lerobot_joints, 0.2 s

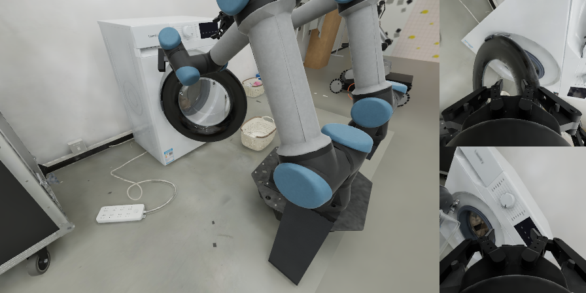R joints -181 -62 89 -185 -81 -56, 813 -81 821, 91 16 -37, 39 -56 73, 85. L joints -187 -58 95 -168 -117 -63, 756 186 649, 53 -52 -67, 48 -46 74, 46. Camera -64 766 948, 56 -57 -60, -71 -70 0
{"right_j1.pos": -180.5, "right_j2.pos": -62.1, "right_j3.pos": 89.1, "right_j4.pos": -184.9, "right_j5.pos": -80.5, "right_j6.pos": -55.8, "right_grip.pos": 100, "left_j1.pos": -186.6, "left_j2.pos": -58.0, "left_j3.pos": 94.9, "left_j4.pos": -168.2, "left_j5.pos": -117.2, "left_j6.pos": -62.9, "left_grip.pos": 54}

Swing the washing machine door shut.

{"right_j1.pos": -181.9, "right_j2.pos": -63.5, "right_j3.pos": 90.6, "right_j4.pos": -183.8, "right_j5.pos": -78.2, "right_j6.pos": -53.3, "right_grip.pos": 100, "left_j1.pos": -188.6, "left_j2.pos": -58.3, "left_j3.pos": 95.8, "left_j4.pos": -171.9, "left_j5.pos": -113.7, "left_j6.pos": -68.1, "left_grip.pos": 54}
